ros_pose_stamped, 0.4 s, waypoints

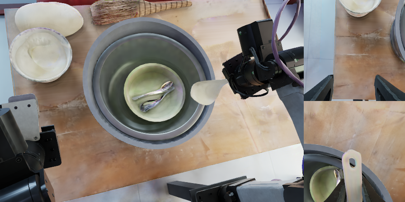R 332 -230 229, 21 -18 -96, -93 -35 -13, 15. L 260 271 283, 47 0 -88, 1 -100 1, 46. Camera 177 180 854, 19 -27 -94, -20 -95 23
right_pose: {position: {x: 0.3318, y: -0.2302, z: 0.2290}, orientation: {x: 0.810, y: -0.570, z: 0.138, w: 0.015}}
right_gripper: {position: 0.0146}
left_pose: {position: {x: 0.2605, y: 0.2711, z: 0.2827}, orientation: {x: 0.970, y: 0.008, z: 0.244, w: 0.003}}
left_gripper: {position: 0.0459}

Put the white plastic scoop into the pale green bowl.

right_pose: {position: {x: 0.3657, y: -0.1489, z: 0.2066}, orientation: {x: 0.806, y: -0.576, z: 0.134, w: 0.020}}
right_gripper: {position: 0.0000}
left_pose: {position: {x: 0.2604, y: 0.2711, z: 0.2827}, orientation: {x: 0.970, y: 0.008, z: 0.243, w: 0.002}}
left_gripper: {position: 0.0470}
